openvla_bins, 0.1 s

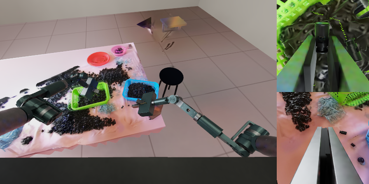R -29 98 819, -77 21 61, 24 -78 57, 0. L -349 18 1027, 23 40 89, -26 90 -34, 10. Base. Camera 911, 0 -59 -80

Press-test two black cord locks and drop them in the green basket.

128 128 128 128 128 128 0 128 128 128 128 128 128 11 128 128 128
